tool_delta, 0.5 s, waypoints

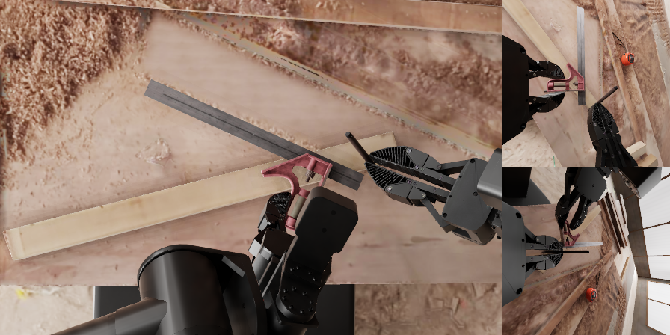R 190 754 39, -70 63 35, 49 7 87, 7. L 95 788 -19, 20 86 47, 91 1 -40, 34. Camera 860, 4 100 5, 100 -4 0

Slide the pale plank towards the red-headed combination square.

R466509464510462469493 L549373535521499462466
